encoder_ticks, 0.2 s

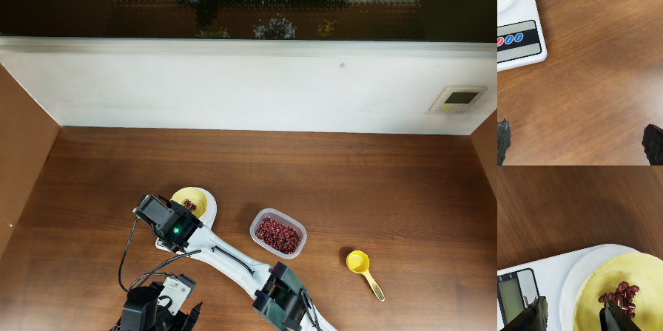R joints 59 146 136 -46 14 -10, 361 269 115, 49 35 -80, 82 -49 29, 31. L joints -10 19 26 -59 12 15, 146 188 136, 56 -30 -77, -47 -88 1, 90. Camera 67 19 941, 50 2 -87, 4 -100 0
2715,3709,3597,1525,2204,1932,31,1939,2262,2346,1378,2189,2223,90

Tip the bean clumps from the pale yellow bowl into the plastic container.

2712,3707,3580,1538,2202,1932,31,1939,2262,2346,1378,2189,2223,90
